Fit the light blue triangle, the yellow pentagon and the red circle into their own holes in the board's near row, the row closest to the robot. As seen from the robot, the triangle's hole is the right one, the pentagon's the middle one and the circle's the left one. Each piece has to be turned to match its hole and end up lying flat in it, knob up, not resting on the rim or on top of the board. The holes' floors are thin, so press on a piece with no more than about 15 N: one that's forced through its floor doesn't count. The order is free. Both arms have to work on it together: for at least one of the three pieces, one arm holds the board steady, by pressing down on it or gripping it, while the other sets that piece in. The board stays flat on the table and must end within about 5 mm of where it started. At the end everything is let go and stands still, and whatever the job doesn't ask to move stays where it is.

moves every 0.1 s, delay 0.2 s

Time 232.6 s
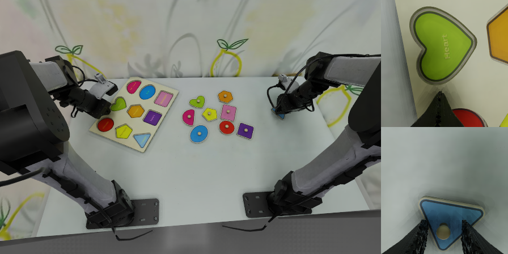C562 R595643345495599515597501526024 L430643340520594526585496447000

R499500500500500500491 L497506503
R499500500500500500491 L497506503
R499500500500500500491 L497506503
R499492500 L497506503
R499484500 L497506503
R498469500 L497506503
R498455501 L497506503
R485442498 L497506503
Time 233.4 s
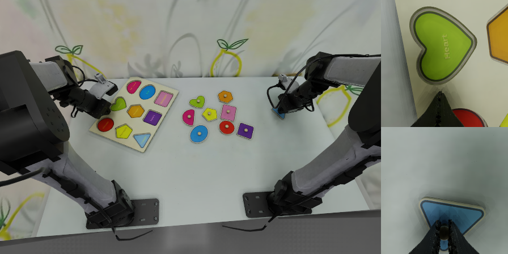C562 R595643345495599515597501526010 L430643340520594526585496447000

R471435493 L497506503
R459446486 L497506503
R452461484 L497506503
R453475483498503501491 L497506503
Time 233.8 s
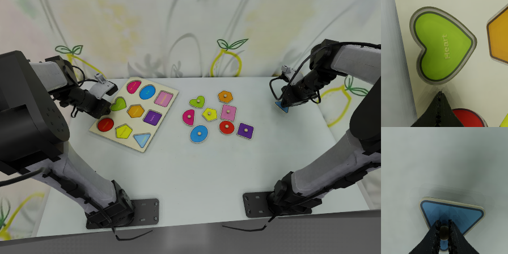C562 R591631345496599516596500528010 L430643340520594526585496447000

R468484484498504500491 L497506503
R469488482498505500491 L497506503
R467488481498505500491 L497506503
R459487480499504500491 L497506503
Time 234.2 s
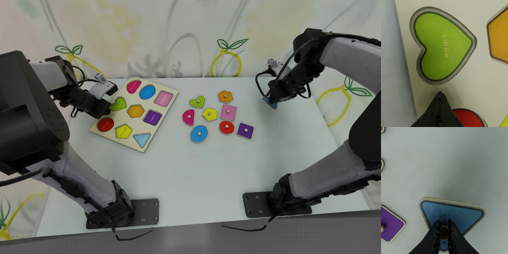C562 R577626344495599516595500531010 L430643340520594526585496447000

R468486484500504500491 L497506503
R470487483500505500491 L497506503
R469487483500506499491 L497506503
R462488481500505499491 L497506503
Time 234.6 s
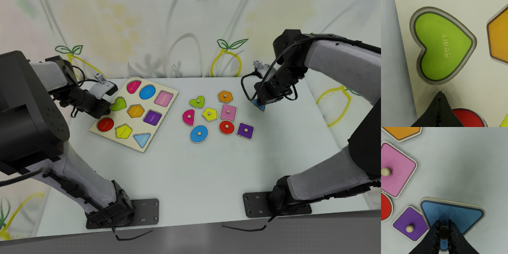C562 R565625341495599514595501532010 L430643340520594526585496447000

R470488483500504499491 L497506503
R473488483500505500491 L497506503
R471487483500506499491 L497506503
R464486482500506499491 L497506503
